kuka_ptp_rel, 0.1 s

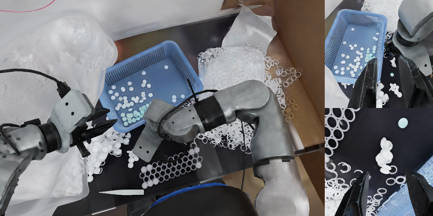R joints -85 -28 84 -17 1 51 72, 223 -5 59, -1 -1 -100, 73 69 -1, 39. L joints -99 102 -78 -26 -86 33 -45, 246 97 236, 24 -79 -57, -94 -34 7, 21. Camera 104 24 705, 27 -7 -96, -26 -97 0

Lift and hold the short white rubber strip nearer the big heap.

R: PTP_REL {A1 0.92, A2 0.40, A3 0.71, A4 0.95, A5 -0.31, A6 -0.61, A7 -1.07}
R: GRIP(38.5)
L: PTP_REL {A1 -0.14, A2 -0.12, A3 0.08, A4 0.04, A5 0.25, A6 0.27, A7 -0.11}
L: GRIP(19.8)
